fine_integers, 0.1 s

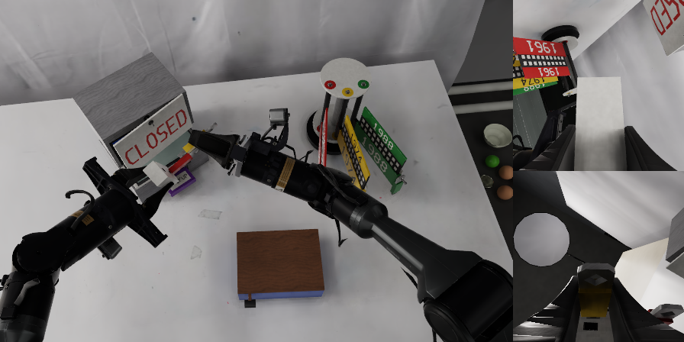R 387 66 355, 43 88 18, 46 -4 -89, 20. L 348 147 308, 69 -60 -42, 73 59 35, 34. Camera 3 7 944, 47 -3 -88, -11 -99 -2
38674,6636,35541,-14317,78,-7450,1952,34785,14654,30789,10548,17052,-2076,3412

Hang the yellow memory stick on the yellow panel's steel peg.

38609,6510,35997,-14279,-62,-7494,0,34583,14645,30975,10544,17026,-2004,0
